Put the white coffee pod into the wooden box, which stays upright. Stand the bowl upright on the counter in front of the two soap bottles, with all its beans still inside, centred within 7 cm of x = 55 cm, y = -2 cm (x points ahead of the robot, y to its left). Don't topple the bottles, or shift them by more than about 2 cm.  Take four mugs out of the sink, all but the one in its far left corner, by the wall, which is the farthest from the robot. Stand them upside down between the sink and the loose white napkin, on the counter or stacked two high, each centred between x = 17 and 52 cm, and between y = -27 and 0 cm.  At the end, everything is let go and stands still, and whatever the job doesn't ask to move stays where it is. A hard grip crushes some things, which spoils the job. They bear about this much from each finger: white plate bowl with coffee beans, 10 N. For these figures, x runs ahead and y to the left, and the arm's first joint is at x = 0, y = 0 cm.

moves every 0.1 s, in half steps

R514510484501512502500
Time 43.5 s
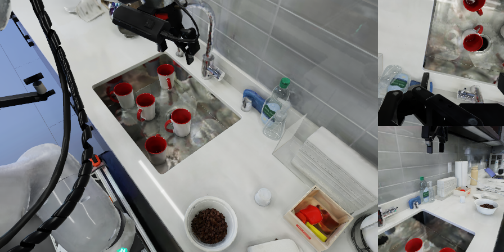C555 R493610382516598508424507565088e417538275

R526518468502522504500
R551540443504538507491
R571556426506546508491
R589574412506556508485
R597586405506560508492
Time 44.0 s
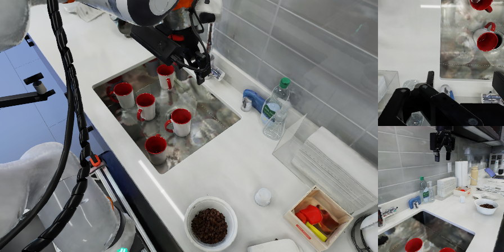C555 R503619371513599505441504580073e417538277

R599592404506564508488
R601598405506566508495
R600600406506568508494
R601604408505568509500
R602606410505570509500
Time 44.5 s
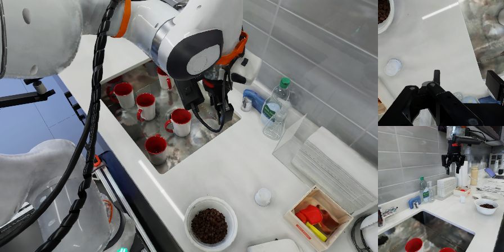C555 R521637353509599504477498597063e422536284

R602606410502570508500
R605604408502570508500
R607602407500570509500
R612596404499570507500
R617590401498570508500
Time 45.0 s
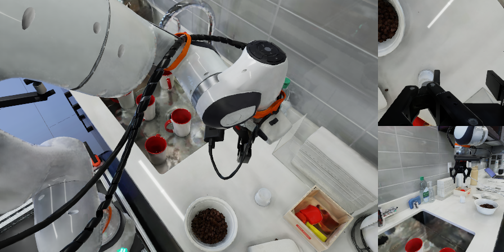C555 R538656335505600503521496598063e439534292

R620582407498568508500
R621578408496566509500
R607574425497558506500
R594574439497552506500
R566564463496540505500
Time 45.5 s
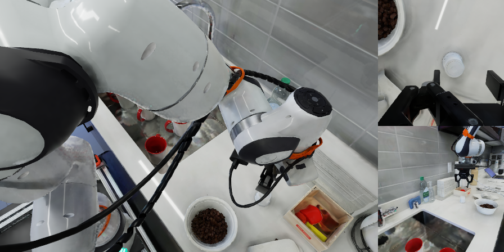C555 R554670319501600502555498584063e459536296

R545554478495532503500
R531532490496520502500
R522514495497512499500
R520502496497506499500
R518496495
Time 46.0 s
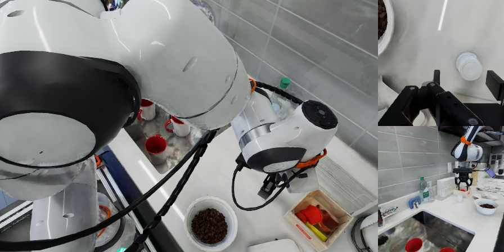C555 R557676318499600501562500578063e467538297

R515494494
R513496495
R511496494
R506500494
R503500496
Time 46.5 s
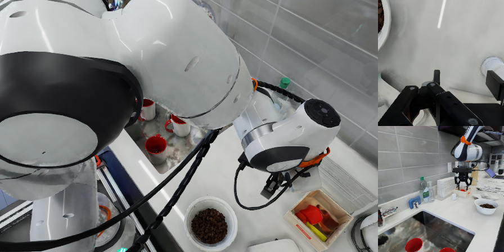C555 R559676318500600500564500577063e468538297

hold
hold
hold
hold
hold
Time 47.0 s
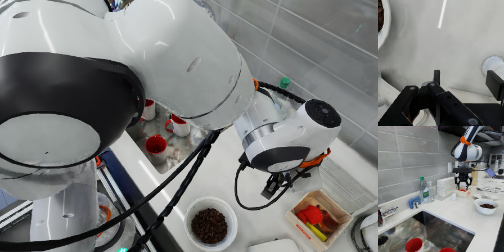C555 R559676317500600500564500577063e468539297

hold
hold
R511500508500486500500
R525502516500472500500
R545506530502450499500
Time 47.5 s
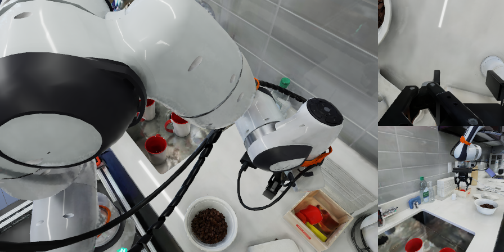C555 R561675318500600499559501581063e469539298

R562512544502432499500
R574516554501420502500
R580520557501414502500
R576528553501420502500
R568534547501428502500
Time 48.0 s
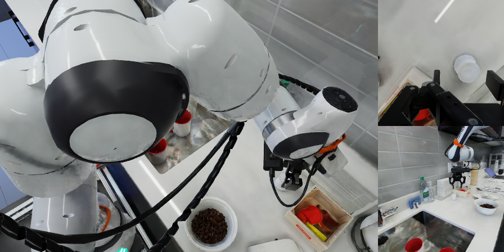C555 R572677326501600499518501598063e478544301

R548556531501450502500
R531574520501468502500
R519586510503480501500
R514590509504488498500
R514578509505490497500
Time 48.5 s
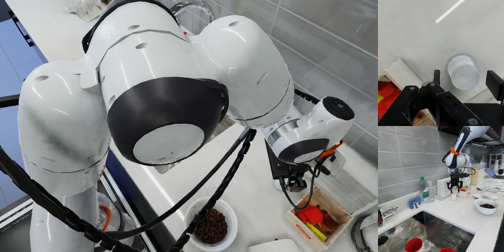C555 R576689328498600498502502600063e488550303

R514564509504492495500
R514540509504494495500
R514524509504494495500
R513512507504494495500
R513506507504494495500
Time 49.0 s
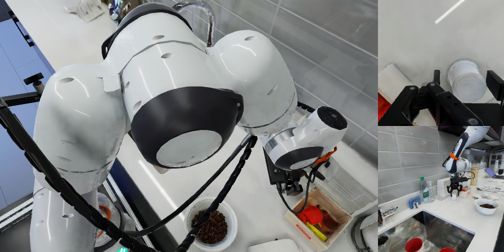C555 R576696329498600498502502600063e492554304

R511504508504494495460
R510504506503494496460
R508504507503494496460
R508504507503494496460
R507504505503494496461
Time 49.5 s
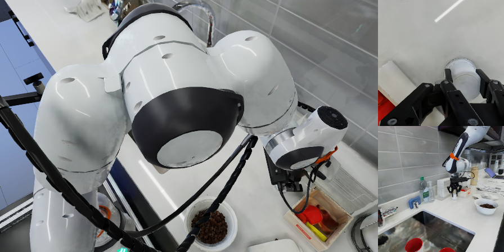C555 R577696329499600499500501600035e492554304

R505504504504496498465
R502506504502498499465
R499506503502500499465
R499506503
R498506501
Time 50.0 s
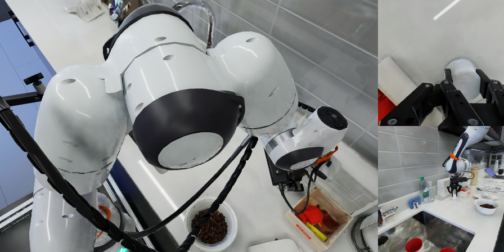C555 R578696329500600500499500600035e492553304

R496506502
R496504500
R492480498
R488454495
R484414474501504497490
R479372457500506496490
R476342420499510494490
R470328392499512494490
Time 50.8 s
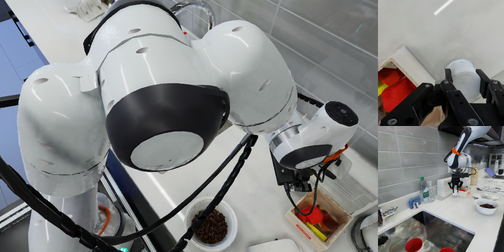C555 R580684324504600500501500600035e487549301

R481340374498514492490
R492360370500514491490
R525412394501514493490
R554458419502512495490
R576502451501510497490
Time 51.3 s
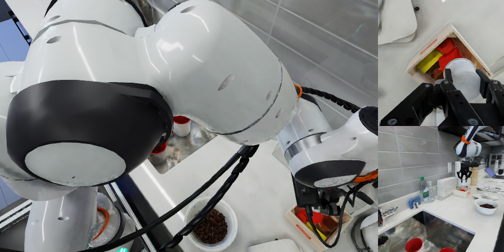C555 R586666303512599498509501600035e477543295

R597528473502508499490
R600540488502506499490
R597540491501506497490
R580532493
R562520494501504497490
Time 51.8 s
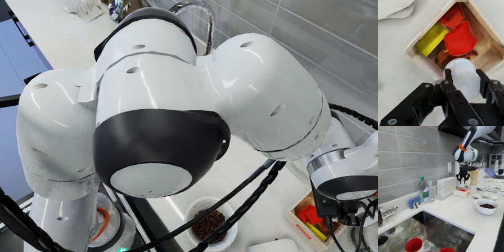C555 R600675300513599498512501599035e490550295

R541502496
R526490498
R515480499
R511476499
R508476498
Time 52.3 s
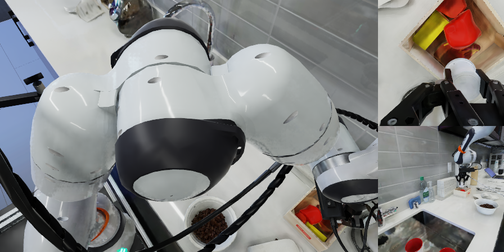C555 R603678299513599498513501599035e493553295

R506478499
R502480499
R498484501
R492488502
R490492503
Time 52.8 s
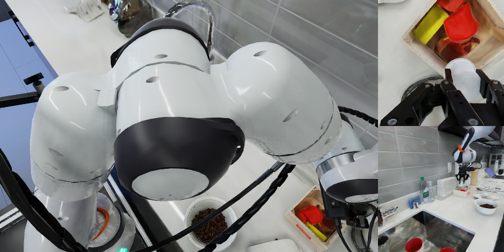C555 R605675299514599498514500599035e493553295

R490494503
R494496501
R496500500
R496502497
R496502497
R497502499
R497502499
R497502499
R497502499
R498502501
hold
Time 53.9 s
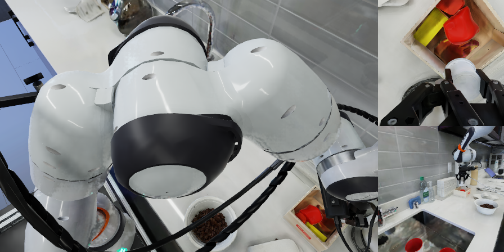C555 R604675299513599498514500599035e493553296

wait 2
R500512500
R500526500
R502538499501500502490
R506546499
R512554501501498502490
R515556499
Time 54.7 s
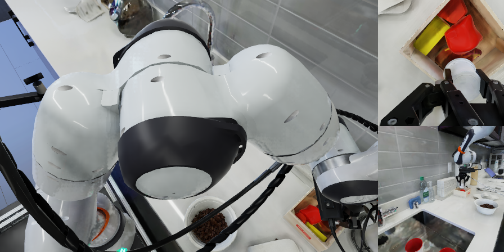C555 R601680299510599498513501599035e494554296

R520554499
R522548499502498499490
R524536498
R524526498
R527518499501500497514
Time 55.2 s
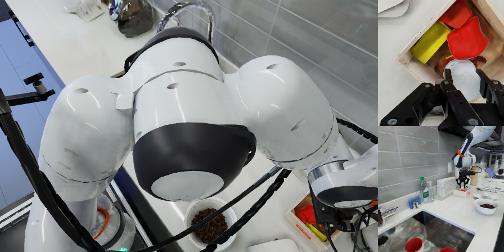C555 R601686299509600498512501599035e497556296

R527514499501500497514
R527512499501500497514
R527510499501500497507
R524510498
R524510498
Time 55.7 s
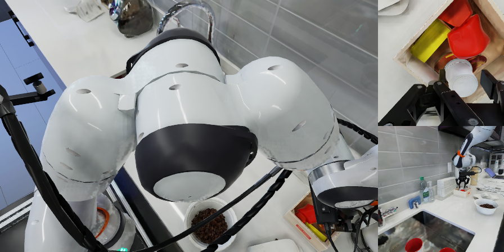C555 R602686299509600498512501599049e497557296

R522510499
R516510500
R510506502
R504502503
hold
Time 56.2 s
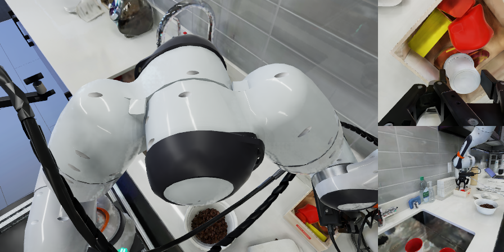C555 R604688299510600498512500599049e499559296

R496472502
R496448500
R487422498501510502500
R474402494503522505500
R438414481505536509512
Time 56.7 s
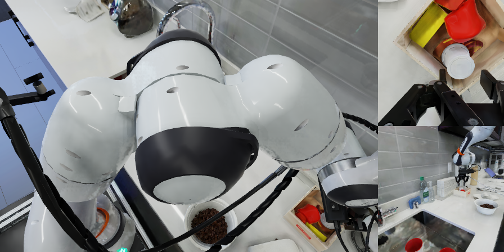C555 R606680299511599499516499599050e496556295

R407432470504546512512
R365456454503560514523
R330472448504570516514
R304482446503578519523
R289486452503582519513
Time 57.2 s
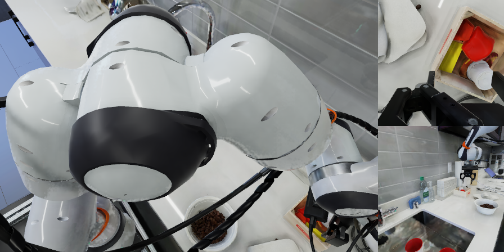C555 R588674290504600499550499587079e485547293

R282494460503586519513
R278502466500588518505
R278508471500590518500
R282514473498590517500
R285512471496590518500
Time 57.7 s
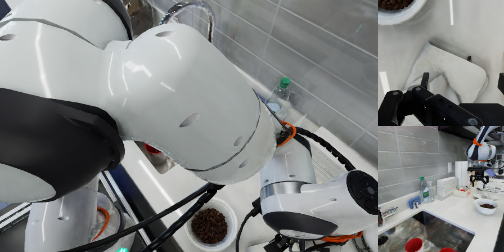C555 R555677282492600501587506549088e468539290

R289512470493590517500
R296506466491588516500
R300502464488586516500
R319500467490576515500
R338500473491568514500
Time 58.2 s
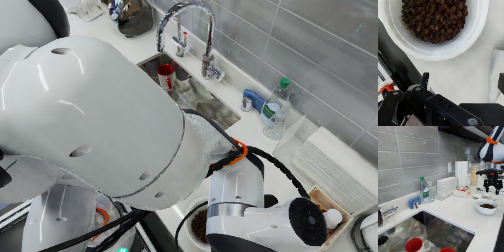C555 R525680274483599503599517501088e452535287

R373506484492552511500
R401510489493540508500
R433508497494526506500
R453504500496516505500
R467502502496510502500
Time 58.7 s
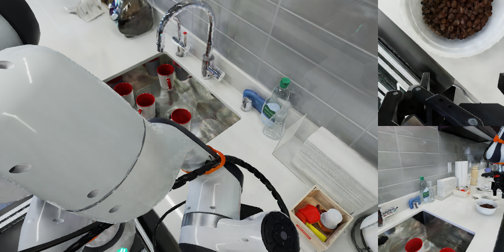C555 R514682272480598504596520482088e445534286

R473500501496506502500
R473500501496506502500
R473500501
R476498502
R484498504
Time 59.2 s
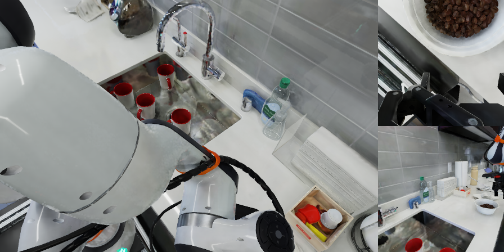C555 R511682272479598503595521479088e443534286

R491496505
R497498504
hold
hold
hold
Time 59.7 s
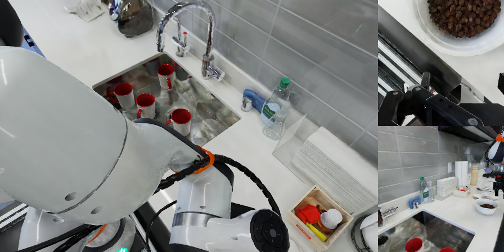C555 R510682272480598504596520479088e441534286

hold
hold
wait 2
R493522499
R483544502
R480568504500502500500
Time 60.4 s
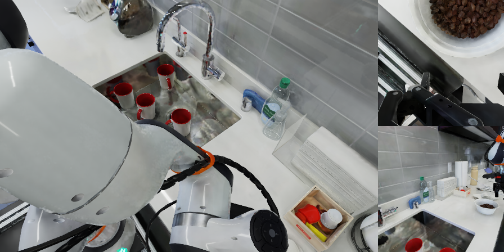C555 R509684272479598504595521479088e443534286

R478586505
R488584516
R495574525
R511550537
R520530546
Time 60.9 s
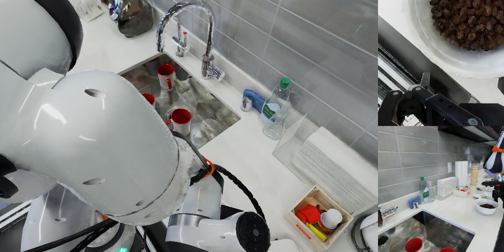C555 R506696276478598503595522478088e456535286

R533516562
R547508575
R555504586
R558506592
R547506570
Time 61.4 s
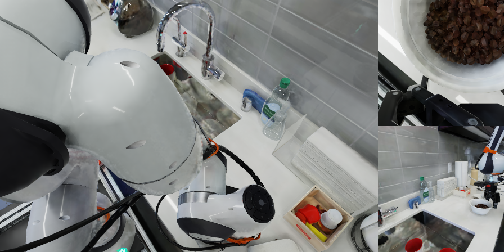C555 R512696289479598503596521479088e460536290

R545508571
R547508575
R540508563
R543506572
R544506579
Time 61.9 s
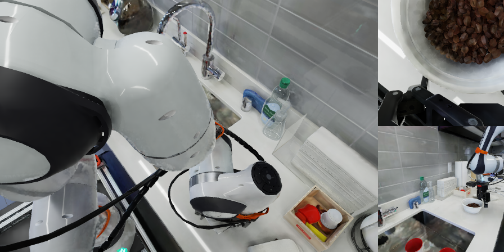C555 R519696300480598502596520479088e464537294

R537506566
R542506575
R545506580
R538506568
R540506576
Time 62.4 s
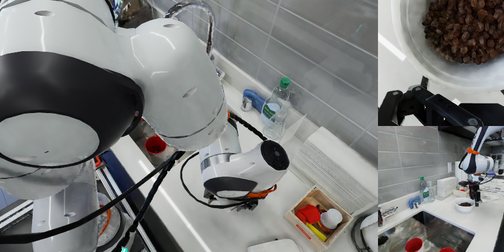C555 R526696312481598502596519479088e469539298

R543508581
R537508569
R540508579
R542508584
R537506573
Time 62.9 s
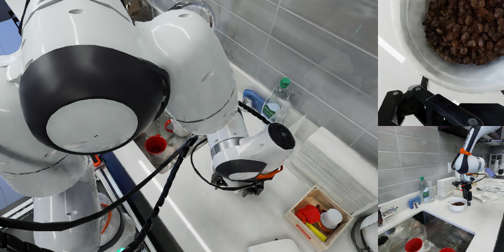C555 R532696323481598502596519479088e473541302

R541506580504504503500
R543508586504504503500
R537508573504504503500
R539508577505504504500
R538508575505504504500
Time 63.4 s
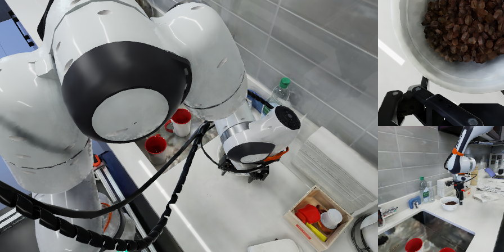C555 R538696335481598501596519479088e477544306

R536508572505504504500
R534508568504502503500
R528508562505502502500
R524508553505502502500
R518506547504504503500
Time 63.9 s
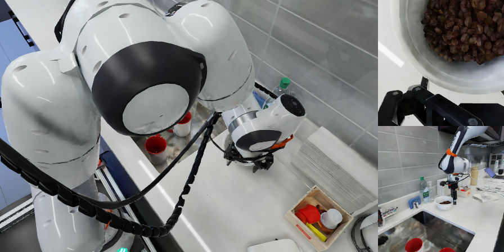C555 R543697343481598501596519479088e481547310

R514506540505504504500
R513504538505504504500
R514504535504502503500
R514504535505502502500
R512504535505502502500
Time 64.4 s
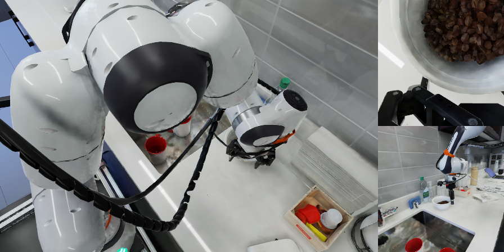C555 R545697347481598501596519479088e482548311

R509504529504502503500
R506504524504504503500
R504504520504504503500
R502504517504502503500
R501504515504502503500
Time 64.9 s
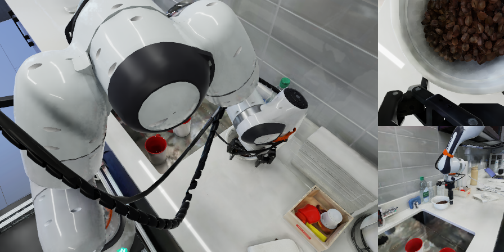C555 R546697348481598501596519478088e483549312

R501504515505502502500
R501504515
R501502511
R501502506
hold
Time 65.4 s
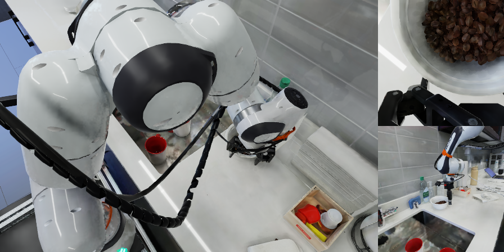C555 R546697351480598503595520477088e484549312

hold
R503500496
hold
hold
hold
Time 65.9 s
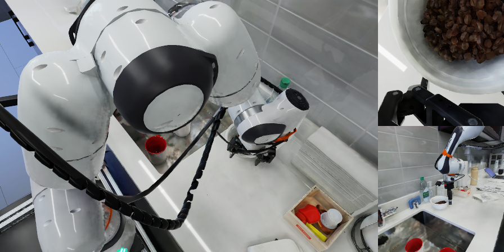C555 R546697350480598504595521477088e484549312

hold
hold
R492484486
R484468470500498500500
R481432465502492499500
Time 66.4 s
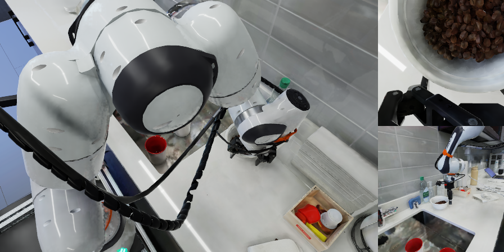C555 R547696349480598504595521479088e483548311

R475396461502486499500
R462354475505466497491
R450326486506448494491
R433326511509426491474
R420338529512410489481
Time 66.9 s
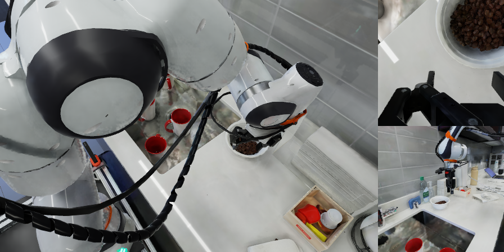C555 R543672351481598506598519507070e469540305

R412376547511400487468
R409408555511394487479
R414452564509392486479
R420486567509392486490
R427526575507392487489
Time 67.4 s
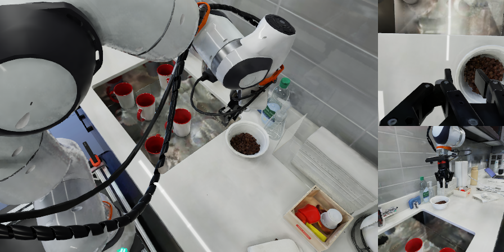C555 R530658367485599505573508568035e455536302

R435554582509392486500
R440582588508392485500
R445600593508392485500
R444610595506392486500
R443614598506390486500
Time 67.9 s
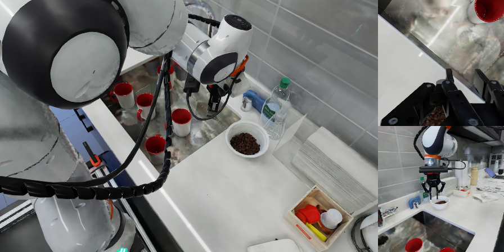C555 R517671385489599504514497599033e459538310

R441612597506390486500
R440608600506390486500
R441604597504392486500
R442604596505394488500
R455598581503406489500
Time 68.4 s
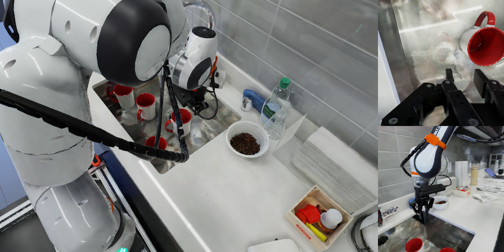C555 R504690402494600503448494585033e468546323

R467592565503416489500
R484576542502436492500
R496564527502452492500
R504540516501470493500
R507522510501482493500
